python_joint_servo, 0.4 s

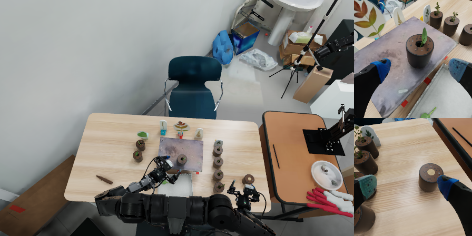R joints -35 56 -24 78 72 -7 43, 205 -367 119, 91 -20 -37, -22 -97 -3, 88. L joints -14 -47 62 104 -29 11 5, 278 17 177, 66 -63 -40, -72 -68 -12, 87. Camera -124 15 1309, 52 0 -85, 4 -100 2
right.servo_j([-0.606, 0.974, -0.417, 1.362, 1.250, -0.117, 0.745])
right.gripper.move(0.088)
left.servo_j([-0.241, -0.825, 1.090, 1.821, -0.508, 0.184, 0.079])
left.gripper.move(0.087)

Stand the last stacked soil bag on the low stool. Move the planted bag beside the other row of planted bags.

right.servo_j([-0.545, 0.870, -0.366, 1.225, 1.213, -0.092, 0.675])
left.gripper.move(0.088)
